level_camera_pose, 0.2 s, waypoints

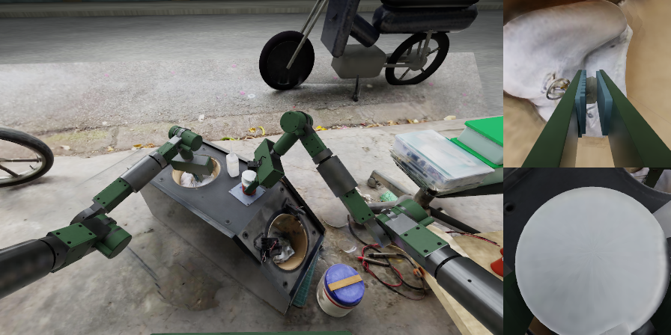R -12 561 512, -55 83 -6, -10 0 99, 50. L -224 672 644, 6 97 23, 97 -1 -23, 9. Base. Camera 933, 0 69 73, 100 0 0
R497640378445583494490500599050 L444668411506597523597499477009 B500500500

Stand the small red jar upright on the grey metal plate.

R497641378445583494490500599039 L444668411506597523597499477005
